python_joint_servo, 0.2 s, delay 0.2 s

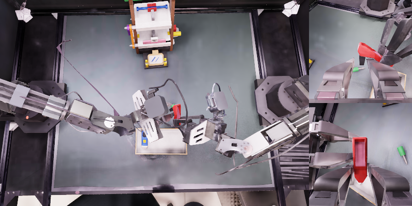R joints 33 2 28 -62 54 152, -84 -46 180, 42 66 -62, 28 -75 -60, 22. L joints -19 6 27 71 30 -95, -49 -22 173, 27 -77 -58, -94 -34 0, 22. Camera -160 30 802, 21 0 -98, -2 -100 0
right.servo_j([0.577, 0.033, 0.487, -1.084, 0.949, 2.653])
right.gripper.move(0.022)
left.servo_j([-0.332, 0.102, 0.474, 1.237, 0.526, -1.659])
left.gripper.move(0.022)

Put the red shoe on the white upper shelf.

right.gripper.move(0.000)
left.servo_j([-0.406, -0.024, 0.531, 1.149, 0.606, -1.590])
left.gripper.move(0.023)
